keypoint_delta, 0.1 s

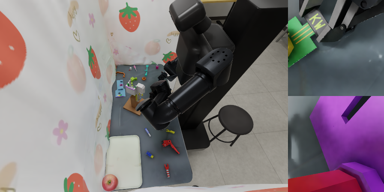R 99 935 568, -18 72 -67, 97 0 -25, 38. L 82 913 506, -1 100 0, 64 0 -77, 27. Camera 956, 0 83 56, 100 0 0

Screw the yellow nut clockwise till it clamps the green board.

R500500500536500490463500509 L500500499480500519520500481
